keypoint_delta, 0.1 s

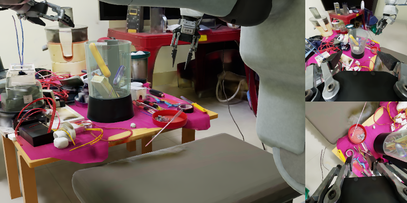R 89 226 1161, -21 97 -10, -98 -21 2, 40. L -251 79 966, 42 47 78, 88 0 -47, 101. Camera 398, 0 29 96, 100 0 0

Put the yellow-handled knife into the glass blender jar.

R513515491512501517503502506 L500500500496500502504500498
